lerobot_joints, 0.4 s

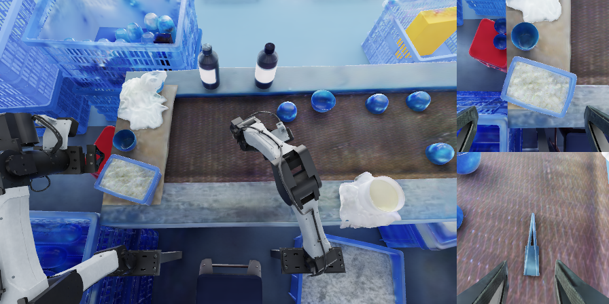R joints 28 136 103 -75 51 111, 407 -241 79, 19 -78 -60, -96 -26 3, 44. L joints 12 78 98 -84 6 11, 277 354 336, 45 -1 -89, -1 -100 1, 98. Camera 48 -44 918, 37 1 -93, -1 -100 -2
{"right_j1.pos": 28.0, "right_j2.pos": 136.4, "right_j3.pos": 102.6, "right_j4.pos": -74.8, "right_j5.pos": 51.1, "right_j6.pos": 110.7, "right_grip.pos": 45, "left_j1.pos": 12.3, "left_j2.pos": 78.0, "left_j3.pos": 98.1, "left_j4.pos": -84.2, "left_j5.pos": 6.0, "left_j6.pos": 11.4, "left_grip.pos": 100}

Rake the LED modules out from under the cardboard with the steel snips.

{"right_j1.pos": 28.5, "right_j2.pos": 141.0, "right_j3.pos": 105.1, "right_j4.pos": -77.7, "right_j5.pos": 54.9, "right_j6.pos": 117.0, "right_grip.pos": 44, "left_j1.pos": 12.3, "left_j2.pos": 78.0, "left_j3.pos": 98.1, "left_j4.pos": -84.2, "left_j5.pos": 6.0, "left_j6.pos": 11.4, "left_grip.pos": 100}
